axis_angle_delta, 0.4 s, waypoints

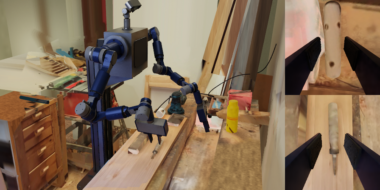R 379 -382 139, 2 47 -88, 100 -1 1, 40. L 589 74 32, 33 5 -94, 14 -99 0, 42. Base. Camera 786 -1658 884, -33 88 -34, 94 35 0

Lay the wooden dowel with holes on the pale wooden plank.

right position: 0.0 0.0 0.0; rotation: 0.68 0.62 -0.39 0.1; gripper: 4.0
left position: 0.5 -0.1 -0.7; rotation: -0.76 -0.42 0.49 0.4; gripper: 0.0
base: 0.0 0.0 0.0
